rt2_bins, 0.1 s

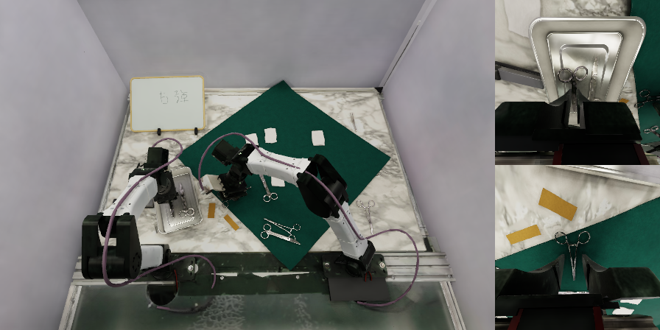R 254 88 19, -17 39 -91, 91 41 1, 41. L 233 308 36, 32 10 -94, 28 -96 0, 12. Camera -154 41 950, 49 -1 -87, -2 -100 0

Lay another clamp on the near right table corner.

0 128 128 129 128 127 128 255 128 128 127 128 128 129 166
